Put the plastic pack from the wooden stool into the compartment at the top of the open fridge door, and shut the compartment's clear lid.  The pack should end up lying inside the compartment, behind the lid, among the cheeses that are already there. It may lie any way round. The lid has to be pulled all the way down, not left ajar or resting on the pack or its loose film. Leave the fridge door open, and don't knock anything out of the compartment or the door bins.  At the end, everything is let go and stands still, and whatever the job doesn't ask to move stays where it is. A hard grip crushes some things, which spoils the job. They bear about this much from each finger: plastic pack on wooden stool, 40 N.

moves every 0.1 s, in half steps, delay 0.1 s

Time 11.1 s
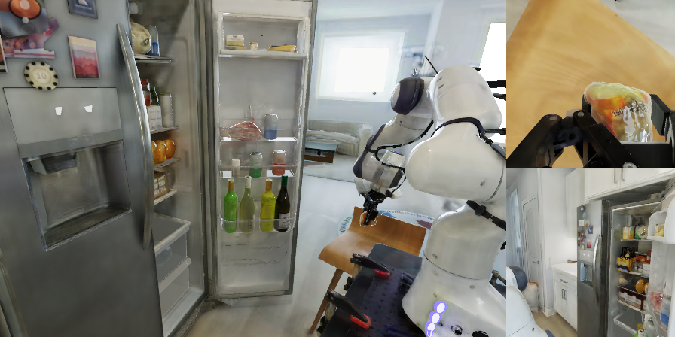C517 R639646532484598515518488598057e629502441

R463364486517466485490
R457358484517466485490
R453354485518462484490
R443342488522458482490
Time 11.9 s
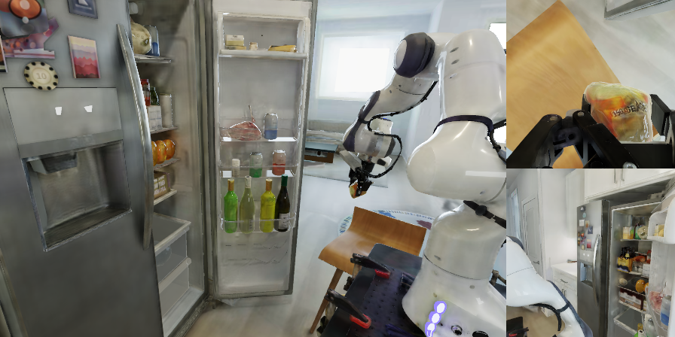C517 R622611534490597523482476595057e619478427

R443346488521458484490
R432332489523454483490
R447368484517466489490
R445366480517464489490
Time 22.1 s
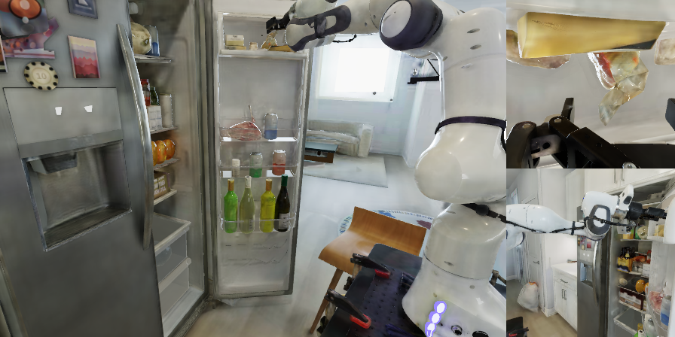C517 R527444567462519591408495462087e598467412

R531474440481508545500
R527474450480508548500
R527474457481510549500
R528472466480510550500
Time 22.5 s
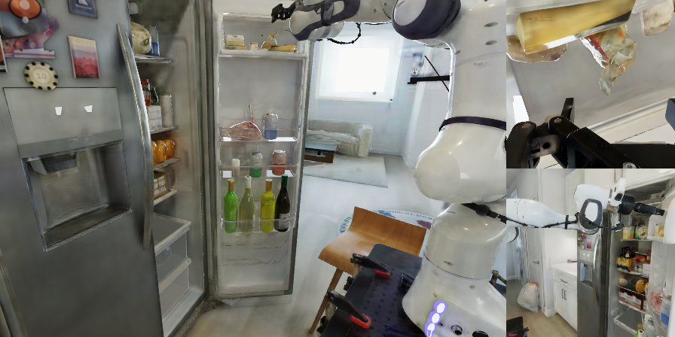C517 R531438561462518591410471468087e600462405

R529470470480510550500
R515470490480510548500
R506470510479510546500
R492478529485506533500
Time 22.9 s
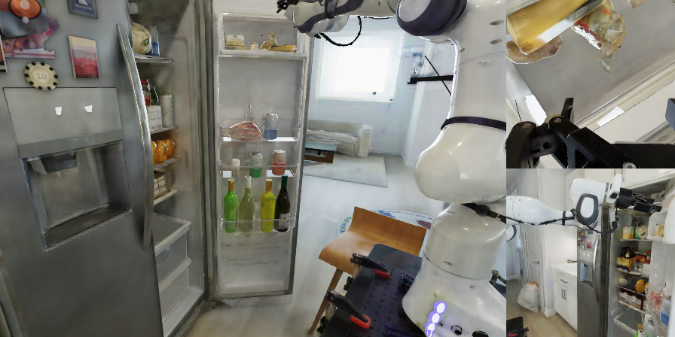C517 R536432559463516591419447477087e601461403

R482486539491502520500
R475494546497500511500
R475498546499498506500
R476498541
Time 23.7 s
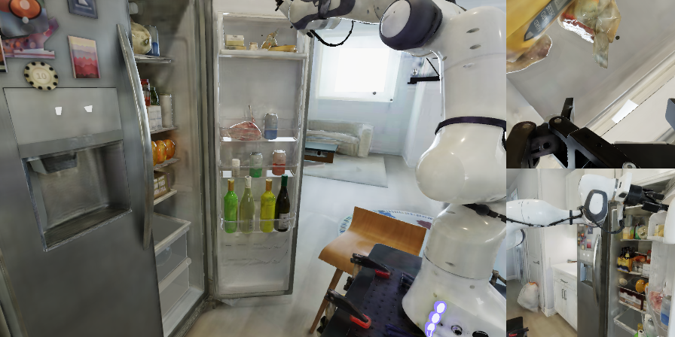C517 R534430567464518591424437482087e597467413

R483496522
R486496518
R490496514
R491496508
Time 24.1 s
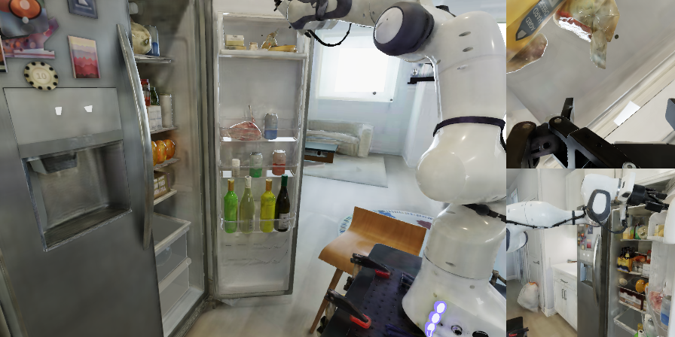C517 R532430570463518591425436482087e596470416

R493498504
R492498503
R494500501
R494500501
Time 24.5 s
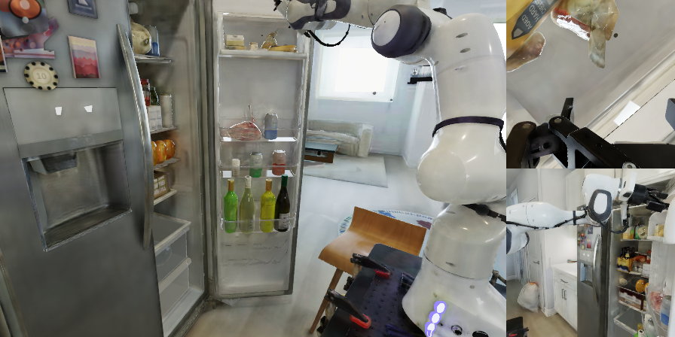C517 R532430571463517591425436482087e596470417

hold
hold
hold
hold
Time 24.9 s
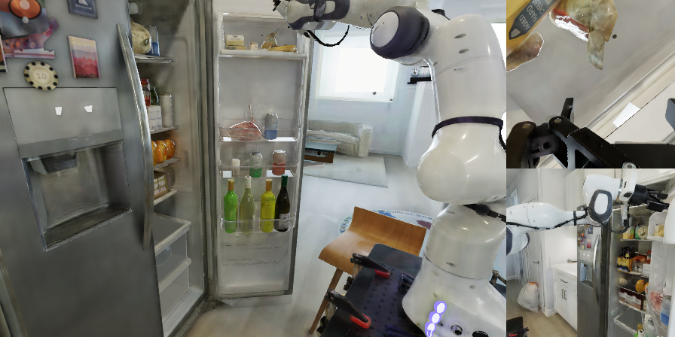C517 R531430571463517591424437481087e595471417

hold
hold
R504516491
R505530482
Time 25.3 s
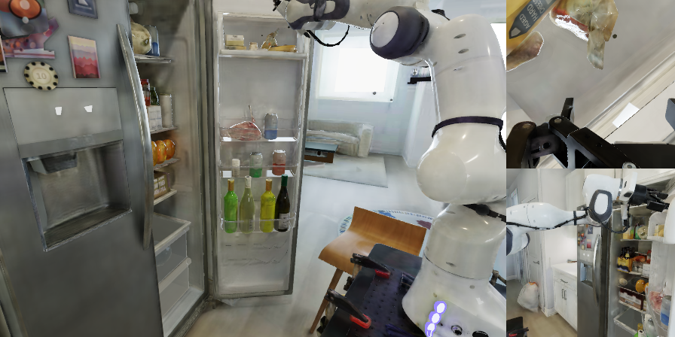C517 R531430571463517591424437481087e595471417

R509542473
R515548460
R522548448
R526554439
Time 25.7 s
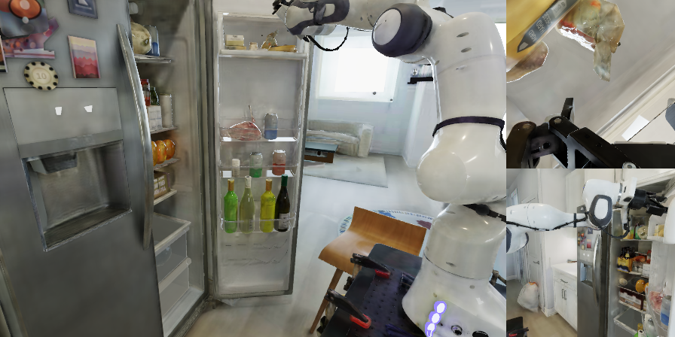C517 R531433570462516591425437480087e596469415

R529564437
R532572435
R533580439494502501500
R531584445494502501500
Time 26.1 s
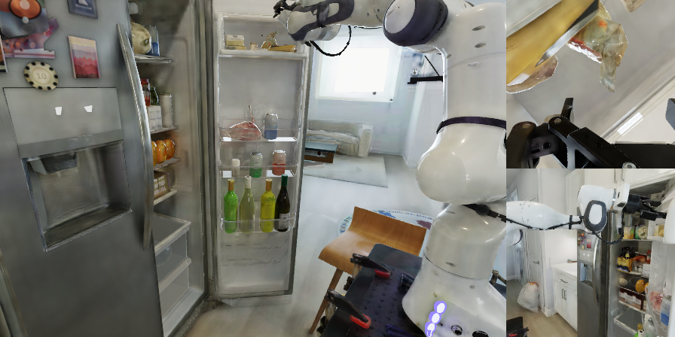C517 R532438565462515591425438478087e598464409

R531584452494502501500
R530584458495504503500
R530576462495504503500
R529568463495504503500
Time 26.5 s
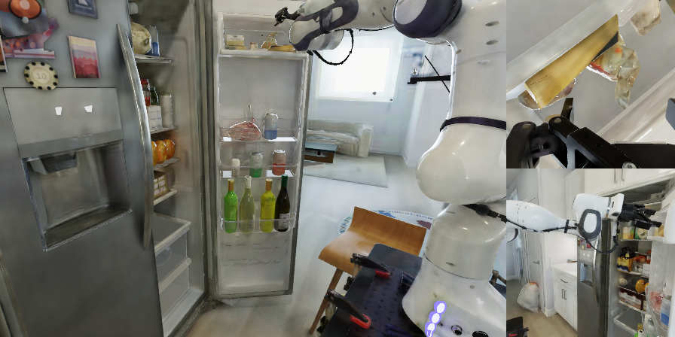C517 R534447561462516591424438479087e600461403

R524546447
R523526431
R521496421495498496500
R520472415490496488500
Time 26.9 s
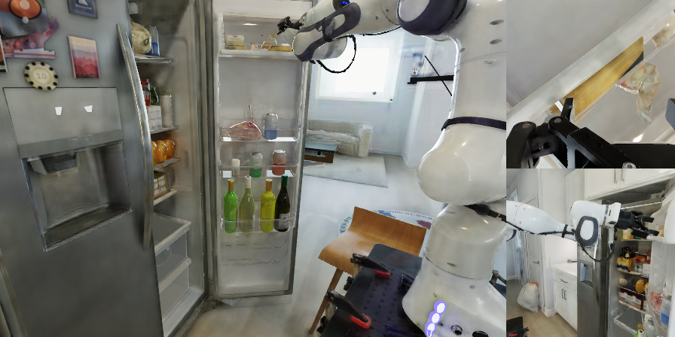C517 R536454560463518591424438481087e601460401

R519454410486496481500
R516450409480494475500
R516458419482494476500
R512466433484496479500
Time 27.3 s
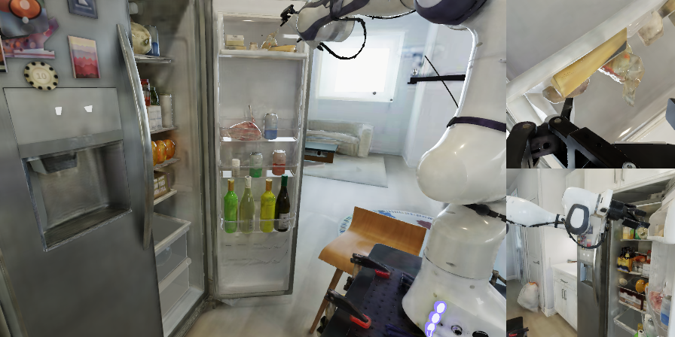C517 R539446550463527589420443484087e604456392

R508480452490496485500
R506492468493498488500
R503502479495498492500
R503506486497500495500
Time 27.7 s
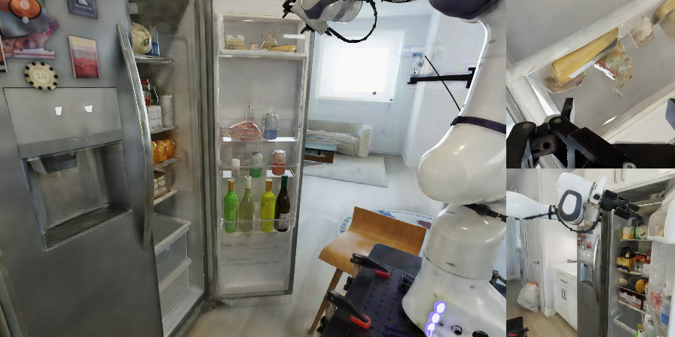C517 R540441544464534587416448485087e605455386

R501506487
R500506488
R500504488
R503504489
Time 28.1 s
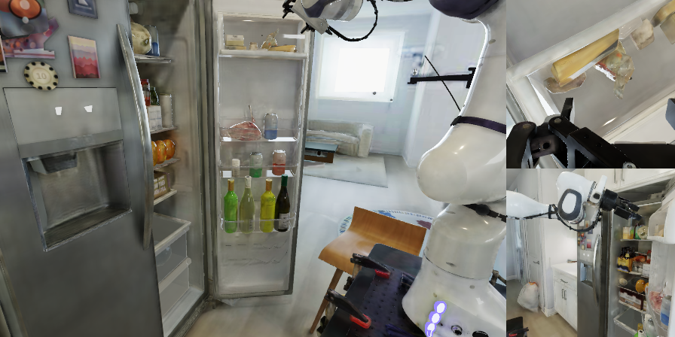C517 R540441543464535587416448486087e605455386

R503504489
R504504491
R505504492
R505506492
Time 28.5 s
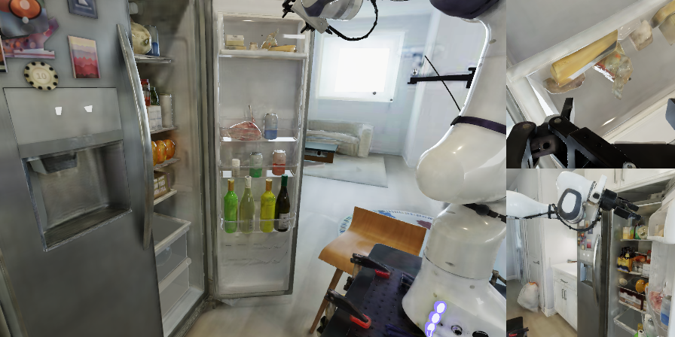C517 R540441543464535586415449486087e605454385

R504506495
R502506496
hold
hold
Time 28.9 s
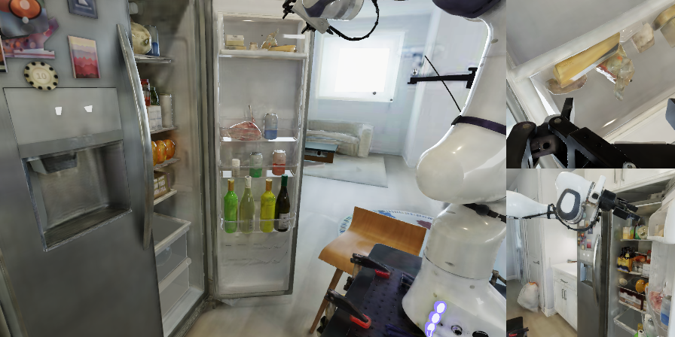C517 R540442542464536586415450486087e605454385

hold
hold
R499496503
R499496503
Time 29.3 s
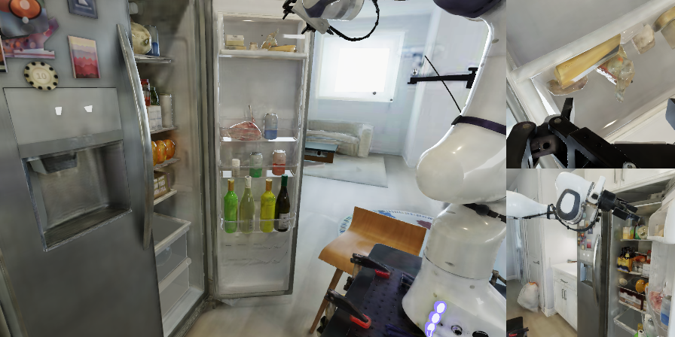C517 R540442542465536586415450486087e605454384

R499496503
R499496503
R499496503
R499496503
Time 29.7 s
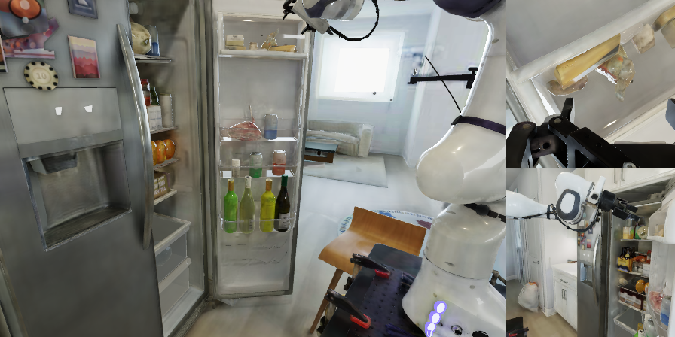C517 R540442542465536586415449486087e605454384

R499496503
hold
hold
hold
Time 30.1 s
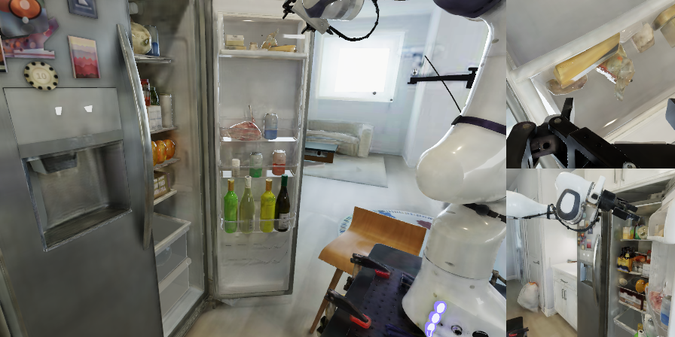C517 R540442542465536586415449486087e605454384

hold
hold
hold
hold
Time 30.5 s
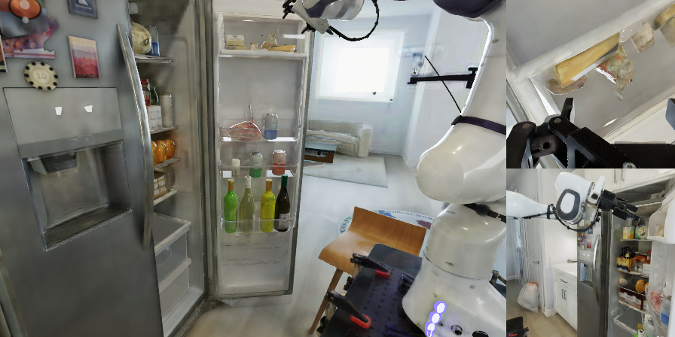C517 R540442542465535587415449486087e605454384

hold
hold
hold
hold
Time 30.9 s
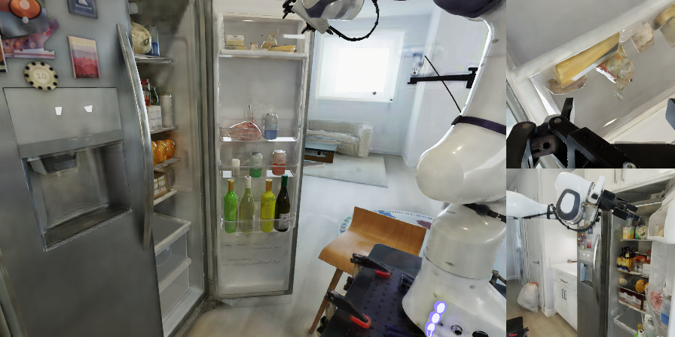C517 R540442542465535587415449486087e605454384

done
